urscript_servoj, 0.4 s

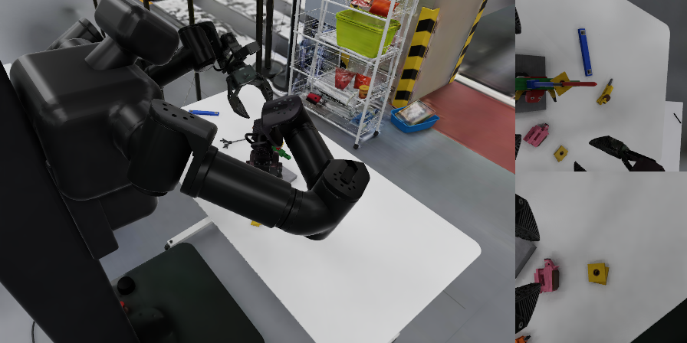R joints -65 -45 75 -116 52 -68 64, 329 -94 115, 15 15 -98, -74 68 -1, 45. L joints -33 33 -24 -116 -7 54 -84, 454 78 232, 8 -70 -71, -99 -11 0, 94. Camera -163 -689 924, 45 57 -69, 79 -61 1
servoj([-1.1266, -0.7824, 1.3111, -2.0181, 0.9002, -1.1868, 1.1192]) # right
rq_move(132) # right
servoj([-0.5717, 0.5832, -0.4210, -2.0333, -0.1307, 0.9463, -1.4649]) # left
rq_move(0) # left

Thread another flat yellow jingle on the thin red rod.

servoj([-0.9118, -0.9268, 1.2419, -2.1937, 1.2537, -1.1787, 0.8831]) # right
rq_move(129) # right
rq_move(1) # left
